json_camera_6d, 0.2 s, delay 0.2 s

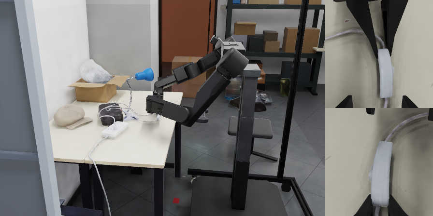R -25 48 2158, 2 86 -51, -100 1 -2, 13. L -41 29 2075, 9 45 89, 99 6 -14, 43. Camera 802, 0 -94 -34
{"right": {"position": [-0.025, 0.048, 2.158], "rotation": [0.014, -0.512, -0.859, -1.000, 0.012, -0.023], "gripper": 0.013}, "left": {"position": [-0.041, 0.029, 2.075], "rotation": [0.118, -0.893, 0.434, 0.988, 0.064, -0.137], "gripper": 0.043}}

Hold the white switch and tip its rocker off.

{"right": {"position": [-0.032, 0.045, 2.161], "rotation": [0.014, -0.498, -0.867, -1.000, -0.004, -0.014], "gripper": 0.000}, "left": {"position": [-0.068, 0.036, 2.018], "rotation": [-0.063, -0.925, 0.376, 0.989, -0.008, 0.149], "gripper": 0.048}}
